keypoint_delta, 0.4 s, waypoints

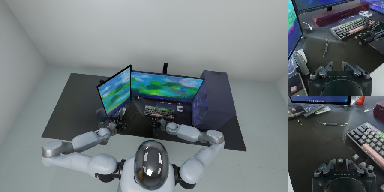R 112 1399 602, -53 71 47, 66 0 75, 30. L -126 1306 551, 51 64 57, 75 -1 -66, 25. Camera 1426, 2 83 55, 100 -3 0

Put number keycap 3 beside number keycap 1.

R494516505498502496503502503 L500500500503500497497500503
